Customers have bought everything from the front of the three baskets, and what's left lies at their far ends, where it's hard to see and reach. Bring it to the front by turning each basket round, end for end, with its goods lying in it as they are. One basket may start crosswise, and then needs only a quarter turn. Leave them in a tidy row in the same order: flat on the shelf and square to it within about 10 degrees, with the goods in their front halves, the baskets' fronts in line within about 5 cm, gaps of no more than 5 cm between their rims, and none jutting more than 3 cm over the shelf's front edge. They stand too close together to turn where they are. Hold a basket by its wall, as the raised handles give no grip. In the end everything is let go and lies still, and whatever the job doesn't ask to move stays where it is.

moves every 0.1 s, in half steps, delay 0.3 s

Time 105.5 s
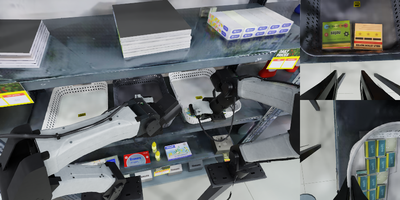C549 R555656359471595512479481596003 L494638338488583554598503517034

R497496504
R497496504502500502532
R498496502502500502532
R498496502502502502517
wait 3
R488474498500504512500
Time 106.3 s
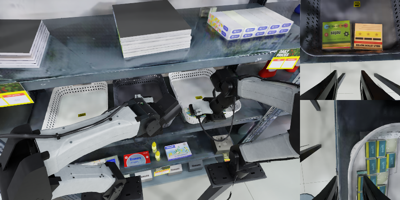C549 R555656358470595512479481596034 L494638338488583554598503517034

R478450495501508524500
R471420490501512536500
R472404486502518547500
R477430477492522545500
R482460471484524542500
R487486474482518530500
R489498474480522530500
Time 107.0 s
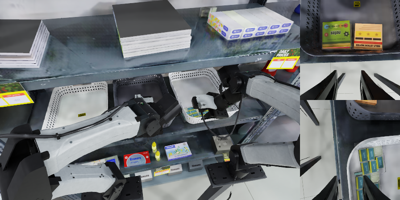C549 R551642356453587516491477597034 L494638338488583554598503517034

R492508471478526531500
R494514471478522525500
R493514475478522525500
R495510479480526528500
R497512479480530532500
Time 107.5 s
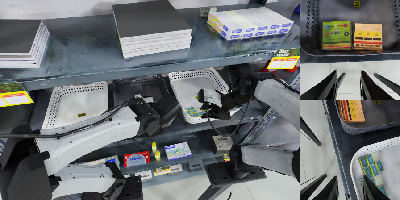C549 R550639353441579517507484598034 L494638338488583554598503517034

R495510481483530534500
R494504485486526532500
R495498489488524529500
R495502493489516521500
R495510491490510515500
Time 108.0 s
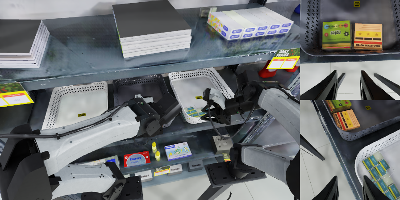C549 R550638351431568524527494596034 L494638338488583554598503517034

R497516490491504509500
R497518490491502505500
R499518490492502503500
R499520490492502503500
R499516492494502503500
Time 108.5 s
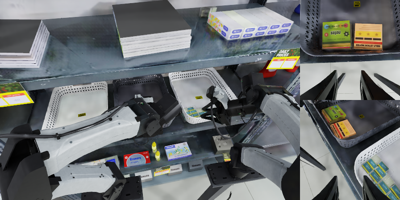C549 R550635351427562528533496594034 L494638338488583554598503517034

R501510496
hold
hold
hold
hold
